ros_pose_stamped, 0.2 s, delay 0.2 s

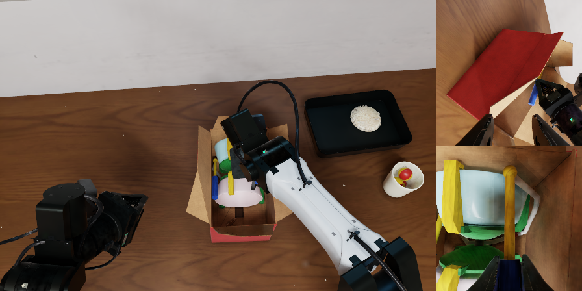R 420 -98 155, 47 -7 -88, 0 -100 8, 14. L 294 140 259, 61 -46 -64, 51 -39 77, 27. Camera 69 3 896, 47 -3 -88, -8 -100 -1
right_pose: {position: {x: 0.4199, y: -0.0977, z: 0.1546}, orientation: {x: 0.969, y: 0.009, z: 0.244, w: 0.040}}
right_gripper: {position: 0.0144}
left_pose: {position: {x: 0.2938, y: 0.1398, z: 0.2590}, orientation: {x: 0.812, y: 0.400, z: 0.190, w: 0.379}}
left_gripper: {position: 0.0272}

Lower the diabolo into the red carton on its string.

right_pose: {position: {x: 0.4150, y: -0.1064, z: 0.1427}, orientation: {x: 0.969, y: 0.001, z: 0.238, w: 0.060}}
right_gripper: {position: 0.0000}
left_pose: {position: {x: 0.2923, y: 0.1393, z: 0.2580}, orientation: {x: 0.814, y: 0.400, z: 0.187, w: 0.377}}
left_gripper: {position: 0.0281}
